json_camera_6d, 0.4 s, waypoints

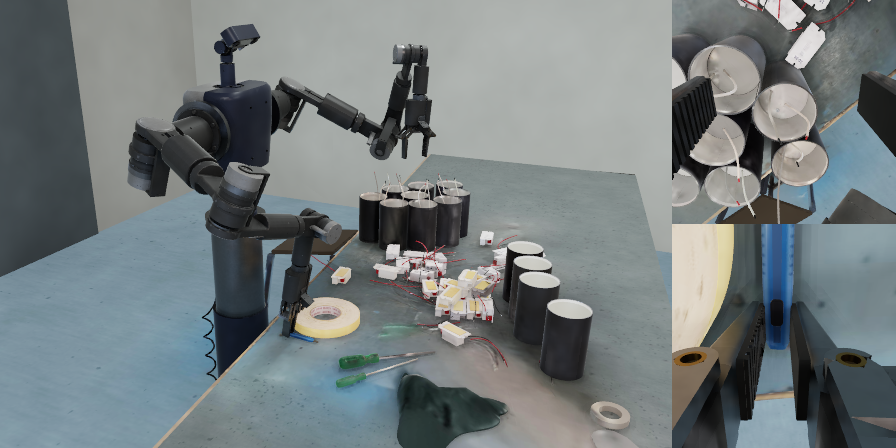R -129 286 1749, -17 89 42, -47 30 -83, 13. L 261 -223 2156, -4 94 34, -88 13 -46, 74. Camera 885, 0 -94 -34
{"right": {"position": [-0.129, 0.286, 1.749], "rotation": [0.865, 0.342, -0.366, -0.470, 0.299, -0.830], "gripper": 0.013}, "left": {"position": [0.261, -0.223, 2.156], "rotation": [0.472, 0.315, -0.823, -0.881, 0.126, -0.457], "gripper": 0.074}}

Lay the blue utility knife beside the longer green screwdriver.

{"right": {"position": [-0.128, 0.270, 1.745], "rotation": [0.865, 0.343, -0.366, -0.470, 0.300, -0.830], "gripper": 0.006}, "left": {"position": [0.261, -0.223, 2.156], "rotation": [0.472, 0.315, -0.824, -0.881, 0.126, -0.457], "gripper": 0.074}}
